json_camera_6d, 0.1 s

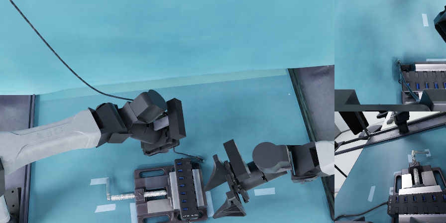R 114 226 831, -87 45 22, -19 -70 69, 74. L -10 92 902, 63 27 72, 11 90 -43, 32. Camera 963, 0 -42 -91
{"right": {"position": [0.114, 0.226, 0.831], "rotation": [-0.459, -0.560, -0.689, -0.187, -0.697, 0.692], "gripper": 0.074}, "left": {"position": [-0.010, 0.092, 0.902], "rotation": [0.765, -0.351, -0.540, 0.106, 0.896, -0.432], "gripper": 0.032}}

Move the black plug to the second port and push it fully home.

{"right": {"position": [0.114, 0.226, 0.831], "rotation": [-0.459, -0.561, -0.689, -0.187, -0.697, 0.692], "gripper": 0.074}, "left": {"position": [-0.009, 0.089, 0.901], "rotation": [0.759, -0.356, -0.545, 0.111, 0.896, -0.430], "gripper": 0.033}}
